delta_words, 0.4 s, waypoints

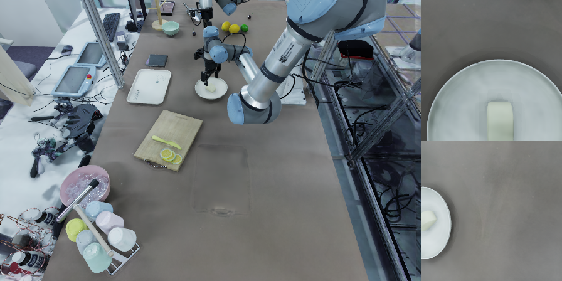R -17 840 1388, 8 93 -35, -20 36 91, 87. L -2 941 1105, 0 100 0, 67 0 74, 88. Camera 1014, 0 81 58, 100 0 0

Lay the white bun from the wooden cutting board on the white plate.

R right 0 tipaway 0 open 1 L right 6 up 32 near 6 close 1
